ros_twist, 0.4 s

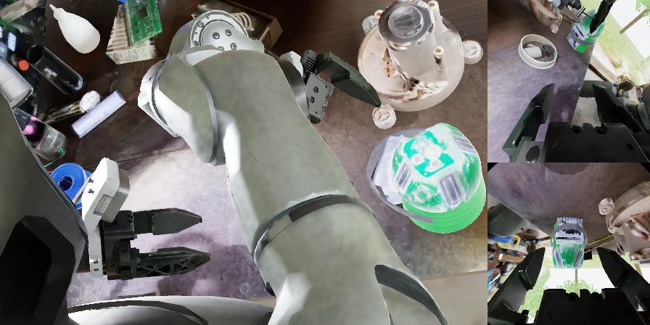R 247 -102 94, -25 -57 -79, 92 -38 -2, 81. L 173 77 68, 12 -89 -45, -78 -36 52, 61. Camera -27 -202 705, 38 31 -87, 0 -94 -34

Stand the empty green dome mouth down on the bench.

right_twist: {linear: {x: 0.001, y: 0.000, z: 0.001}, angular: {x: 0.00, y: -0.01, z: 0.00}}
right_gripper: {position: 0.082}
left_twist: {linear: {x: -0.005, y: -0.001, z: -0.019}, angular: {x: 0.00, y: 0.00, z: 0.00}}
left_gripper: {position: 0.062}
